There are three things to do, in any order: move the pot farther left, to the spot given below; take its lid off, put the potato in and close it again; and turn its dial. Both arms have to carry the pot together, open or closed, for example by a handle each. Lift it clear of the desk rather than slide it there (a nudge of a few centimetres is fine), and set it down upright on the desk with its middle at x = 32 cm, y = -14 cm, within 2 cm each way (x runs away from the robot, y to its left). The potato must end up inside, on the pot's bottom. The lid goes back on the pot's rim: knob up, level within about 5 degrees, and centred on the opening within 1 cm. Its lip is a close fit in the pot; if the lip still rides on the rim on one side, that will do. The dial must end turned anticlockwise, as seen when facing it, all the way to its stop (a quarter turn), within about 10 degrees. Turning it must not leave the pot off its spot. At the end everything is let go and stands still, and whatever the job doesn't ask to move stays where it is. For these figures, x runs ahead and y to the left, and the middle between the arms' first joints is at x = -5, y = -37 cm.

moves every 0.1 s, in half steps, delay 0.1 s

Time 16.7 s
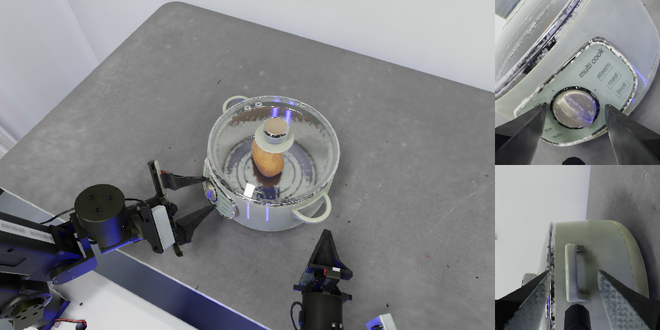C559 R531624291518508598499600492040 L483630315581527552521570431040

L503498501499500498461
L502498499499500498463
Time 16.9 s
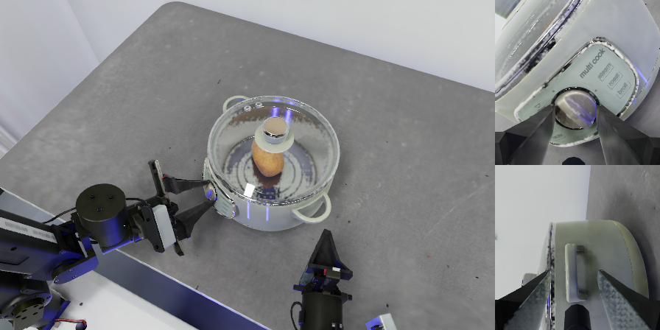C559 R531624291518508598499600492040 L483630315581527552521570431038

L502498499499500498463
L502498499499500498463
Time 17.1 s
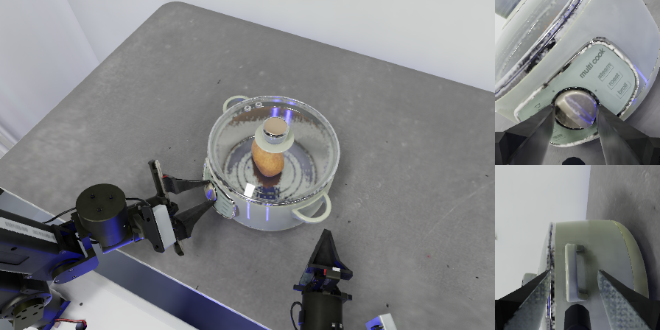C559 R531624291518508598499600492040 L483630315581527552521570431038

L502498499488498492490
L500498500478494486490
L501498497460490476490
